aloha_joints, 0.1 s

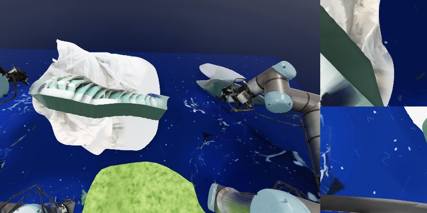R joints 70 -101 101 -93 -69 31, 476 -405 340, 17 32 -93, 73 59 34, 87. L joints 85 -100 89 -94 -85 -42, 486 586 435, 27 7 -96, -60 79 -11, 87. Camera 3 1 996, 57 -7 -82, -4 -100 6
[1.476, -1.753, 1.554, -1.638, -1.479, -0.740, 1.00, 1.225, -1.758, 1.768, -1.631, -1.209, 0.533, 1.00]

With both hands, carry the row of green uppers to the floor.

[1.567, -1.520, 1.277, -1.483, -1.528, -0.990, 1.00, 1.301, -1.588, 1.770, -1.727, -1.024, 1.008, 1.00]
